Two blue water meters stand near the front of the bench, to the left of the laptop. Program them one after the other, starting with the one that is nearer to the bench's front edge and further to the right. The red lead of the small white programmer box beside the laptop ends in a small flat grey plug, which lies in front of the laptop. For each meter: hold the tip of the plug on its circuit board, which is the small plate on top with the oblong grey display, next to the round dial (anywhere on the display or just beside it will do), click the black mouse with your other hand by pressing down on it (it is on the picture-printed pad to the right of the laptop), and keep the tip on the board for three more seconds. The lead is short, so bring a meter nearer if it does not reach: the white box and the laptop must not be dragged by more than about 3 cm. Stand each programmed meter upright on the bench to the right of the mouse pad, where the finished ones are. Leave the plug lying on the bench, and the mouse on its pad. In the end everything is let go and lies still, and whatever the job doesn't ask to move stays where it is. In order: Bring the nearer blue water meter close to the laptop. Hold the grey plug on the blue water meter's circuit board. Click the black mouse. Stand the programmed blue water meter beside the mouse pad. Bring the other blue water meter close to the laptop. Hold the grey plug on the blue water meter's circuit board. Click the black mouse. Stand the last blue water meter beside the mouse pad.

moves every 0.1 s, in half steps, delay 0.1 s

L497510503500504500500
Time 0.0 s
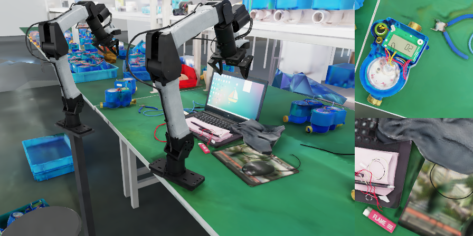C522 R550555502529589536578500437098 L415553616531586540576502435098

L496520507500506500500
L490538515500514500500
L485548519500524500500
L480572525500534500500
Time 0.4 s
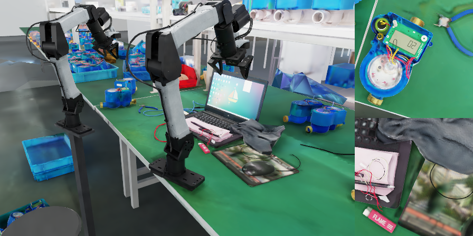C522 R550555502529589536578500437098 L413559619531588537575501434098

L479586528500544500500
L479598528500550500500
L481602532500554500500
L487592529500550500500
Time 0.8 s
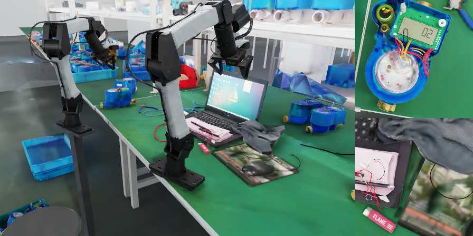C522 R550555502529589536578500437098 L408575624534589530565500424098

L489578524501546499500
L497550517503536497500
L498534513504528496500
L504516507504520496500
